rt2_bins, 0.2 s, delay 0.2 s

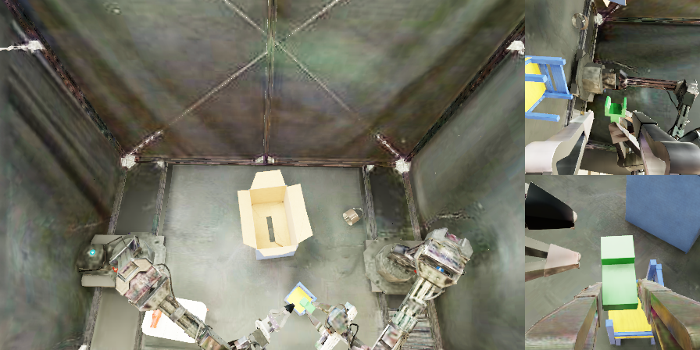R -167 -136 211, 58 65 -49, 74 -67 0, 21. L -166 -74 208, 54 -84 -12, 9 -8 99, 43. Camera -234 23 1239, 44 -1 -90, 2 -100 1

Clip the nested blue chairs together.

0 121 114 112 128 128 126 255 133 126 125 143 144 129 40
